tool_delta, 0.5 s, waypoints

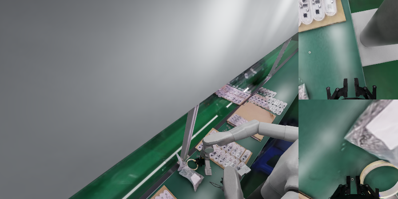R 394 1128 608, 0 100 0, -100 0 7, 11. L 500 1050 408, 29 94 18, 51 0 -86, 15. Camera 1139, 0 62 78, 100 0 0

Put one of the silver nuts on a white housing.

R501499504500500499489 L500500500500500500499
